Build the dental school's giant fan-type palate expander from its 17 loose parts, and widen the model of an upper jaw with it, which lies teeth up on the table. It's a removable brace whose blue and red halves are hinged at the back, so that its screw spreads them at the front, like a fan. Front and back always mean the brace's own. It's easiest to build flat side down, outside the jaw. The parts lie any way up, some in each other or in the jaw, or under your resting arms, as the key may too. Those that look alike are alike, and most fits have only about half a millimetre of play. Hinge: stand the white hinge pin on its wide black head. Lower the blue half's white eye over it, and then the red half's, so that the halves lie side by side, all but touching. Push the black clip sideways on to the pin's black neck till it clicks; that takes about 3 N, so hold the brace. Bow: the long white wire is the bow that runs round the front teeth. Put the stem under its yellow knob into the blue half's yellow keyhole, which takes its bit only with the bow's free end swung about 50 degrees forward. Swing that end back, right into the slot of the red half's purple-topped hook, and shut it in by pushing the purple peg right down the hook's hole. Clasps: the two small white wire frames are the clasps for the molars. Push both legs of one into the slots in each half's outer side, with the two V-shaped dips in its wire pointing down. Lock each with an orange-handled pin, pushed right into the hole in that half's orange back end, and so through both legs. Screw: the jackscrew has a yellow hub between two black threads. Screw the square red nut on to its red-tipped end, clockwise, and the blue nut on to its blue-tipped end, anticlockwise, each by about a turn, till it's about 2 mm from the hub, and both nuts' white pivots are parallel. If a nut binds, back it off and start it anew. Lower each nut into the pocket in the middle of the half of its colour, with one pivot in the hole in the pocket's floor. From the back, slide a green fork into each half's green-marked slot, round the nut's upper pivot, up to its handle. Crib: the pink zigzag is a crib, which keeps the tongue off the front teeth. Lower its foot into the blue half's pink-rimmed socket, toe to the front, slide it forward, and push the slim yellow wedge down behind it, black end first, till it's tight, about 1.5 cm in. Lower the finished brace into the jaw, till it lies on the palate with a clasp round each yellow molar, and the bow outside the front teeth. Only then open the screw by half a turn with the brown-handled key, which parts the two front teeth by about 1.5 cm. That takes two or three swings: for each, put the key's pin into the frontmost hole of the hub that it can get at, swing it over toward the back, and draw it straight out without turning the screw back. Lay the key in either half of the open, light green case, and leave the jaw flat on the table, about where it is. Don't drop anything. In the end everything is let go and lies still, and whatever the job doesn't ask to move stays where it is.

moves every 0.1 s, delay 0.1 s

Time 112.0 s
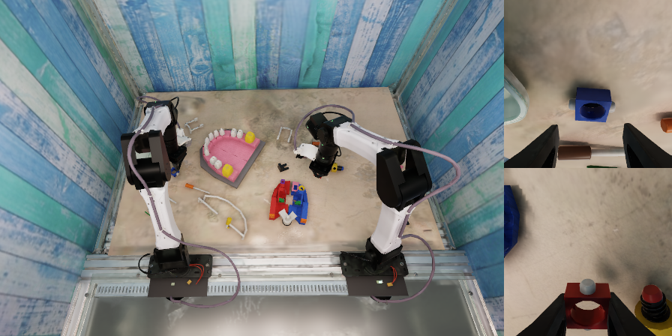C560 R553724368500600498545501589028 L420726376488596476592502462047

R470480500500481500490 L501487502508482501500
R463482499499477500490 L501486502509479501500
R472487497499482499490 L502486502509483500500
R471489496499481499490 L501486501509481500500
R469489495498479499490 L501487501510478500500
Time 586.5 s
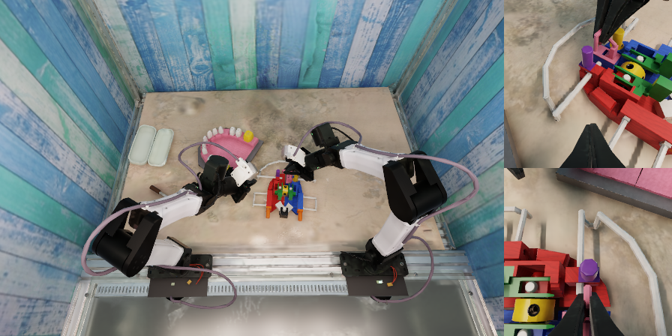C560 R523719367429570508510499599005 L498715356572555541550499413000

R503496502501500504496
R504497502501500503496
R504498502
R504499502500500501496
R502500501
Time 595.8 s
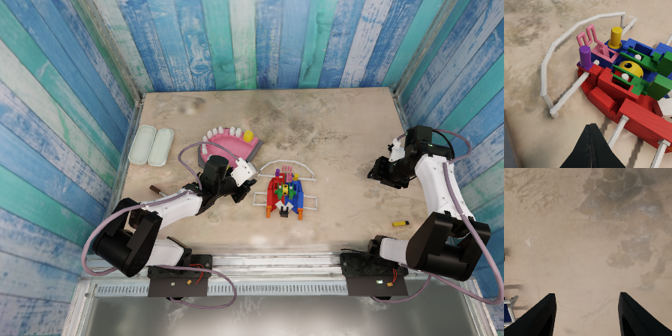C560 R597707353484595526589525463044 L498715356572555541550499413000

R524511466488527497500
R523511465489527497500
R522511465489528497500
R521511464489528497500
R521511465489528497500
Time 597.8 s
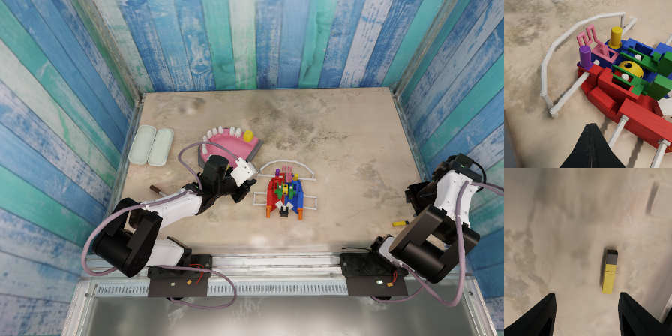C560 R624716330506600507518506402044 L498715356572555541550499413000

R500508482493507499500
R499507485494505499500
R499507485494504499500
R499507485494504499500
R499507485494504499500
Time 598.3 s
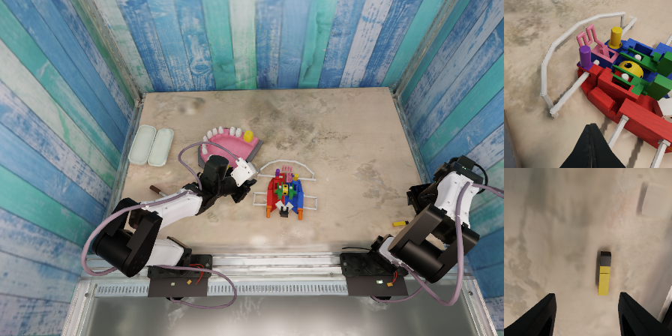C560 R624717328506600505514504401044 L498715356572555541550499413000

R499505488495503499500
R499502493497502499500
R499500496
R499500497
R498499498
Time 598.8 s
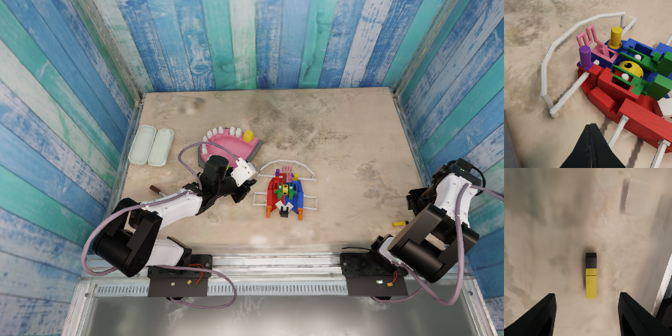C560 R624718325508600501511500401044 L498715356572555541550499413000

R498499499
R498499499
R498499499
hold
hold
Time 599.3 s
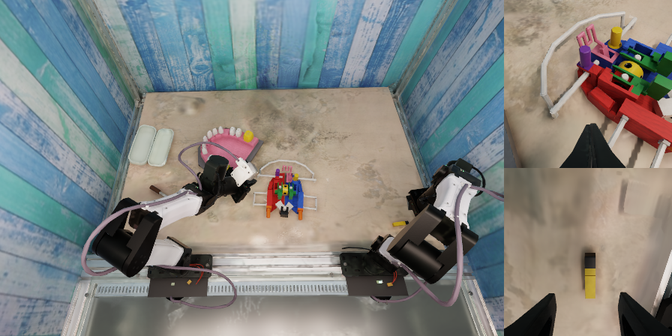C560 R624718325508600501511500401044 L498715356572555541550499413000

hold
hold
hold
hold
hold
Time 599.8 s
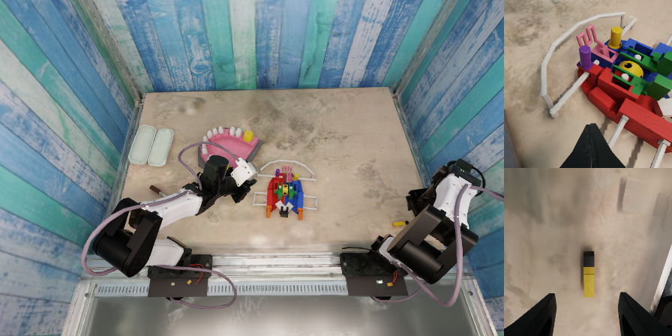C560 R624718325508600501511500401044 L498715356572555541550499413000

R503508504502499499485
R506516507503499498485
R507523508503499498492
R510524511504499497500
R511518512505499497500
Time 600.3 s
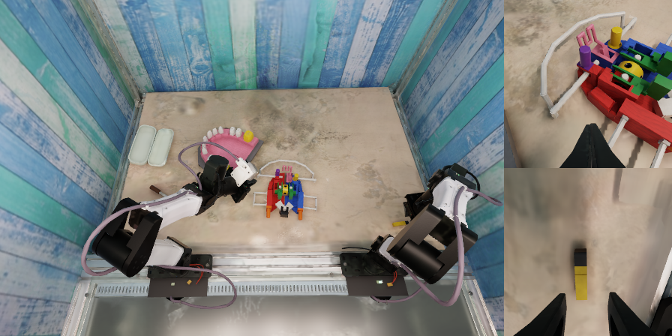C560 R622724323506600499511498401030 L498715356572555541550499413000

R511517511504499498500
R511515511504499498500
R509514511503498498500
R508513510503498498500
R508512511503498498500
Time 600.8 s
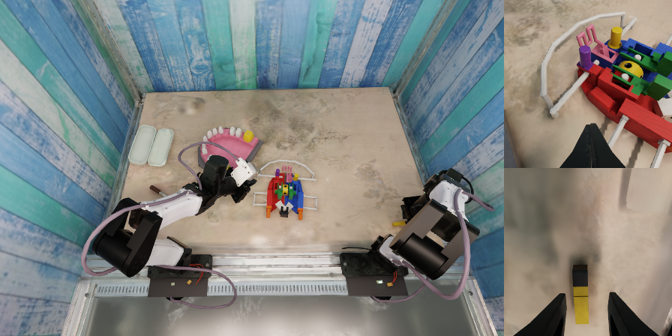C560 R623729323507600499511499401030 L498715356572555541550499413000

R508512510503498499500
R508510510503498499500
R506509508503498499500
R505510507502498499500
R504511506
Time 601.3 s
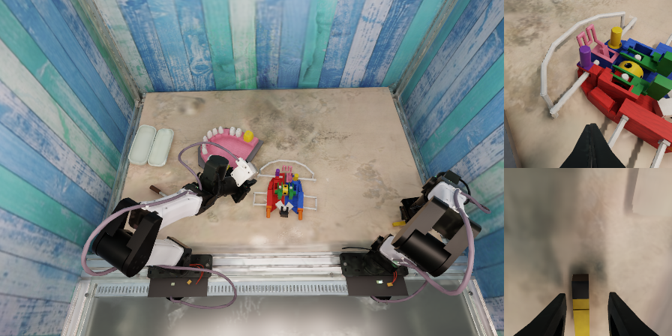C560 R623732323507600500511499401030 L498715356572555541550499413000

R505509507
R505506508
R506504508502498499500
R506504508
R506504508
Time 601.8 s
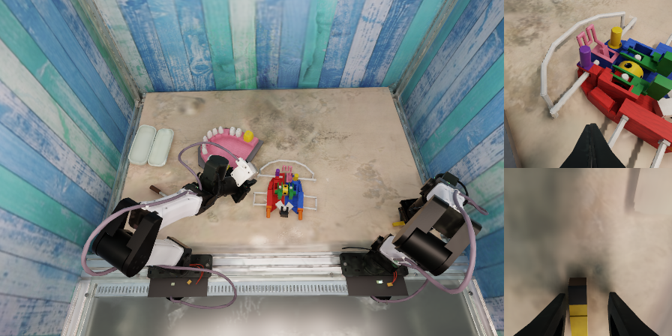C560 R623733323507600499511498401030 L498715356572555541550499413000

R505504508
R505502507
R504501506
R502500504
R500500502
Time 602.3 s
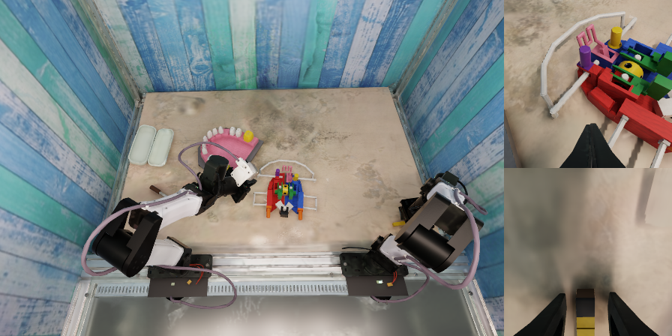C560 R624734324507600500512499401030 L498715356572555541550499413000

hold
R499500501501500501492
R500500501501500501492
R500500500500500501484
R500500499500500501486
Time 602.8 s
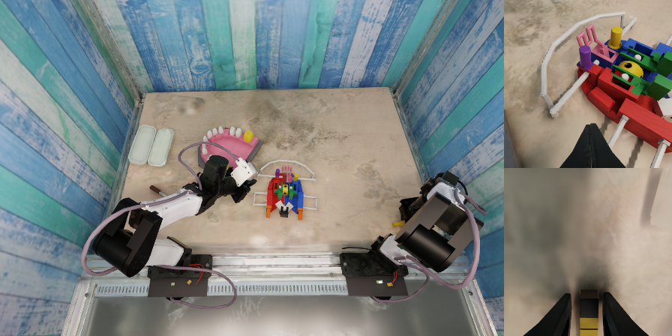C560 R625734325507600501513500401017 L498715356572555541550499413000

R500500499500501500488
R500500499500501500491
R500500499500501500495
R500500499500501500495
R500500500500501500495
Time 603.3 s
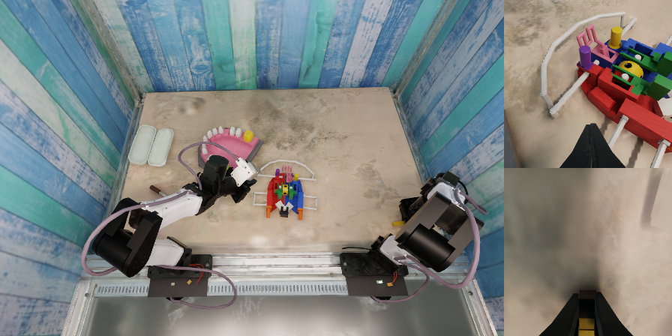C560 R625734325507600501513500401011 L498715356572555541550499413000

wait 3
R496490497499502502490 L503496503496494498540
R491481494498502504490 L505491505493488496540
R485468506502503504490 L510481509491482492530
R480458520508504503490 L514470512491478489507
R475459530512503502490 L514464514493478487500
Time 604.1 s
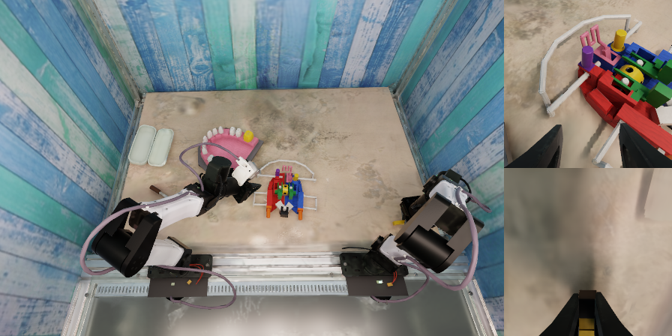C560 R623729327506600503512502401011 L500713356570555545559490420044

R470465532514503503490 L512465515494479487500
R469472531513504505490 L509470513494481488500
R477479521510505504490 L506478511495485491500
R478478523511504504490 L507476510496486490500
R475477526512503504490 L508474510497486489500
